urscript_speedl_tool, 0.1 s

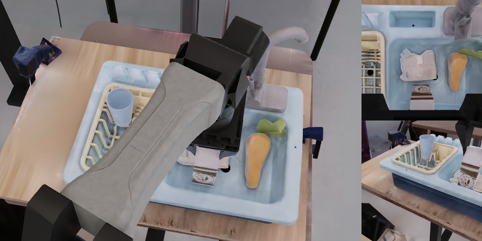R 42 644 332, 4 96 29, 99 1 -17, 35. Camera 786, 0 85 52, 100 0 0

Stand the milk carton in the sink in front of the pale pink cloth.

speedl(in_tool([0.000, 0.000, 0.000, 0.00, 0.00, 0.00]), a=5)
rq_move(156)
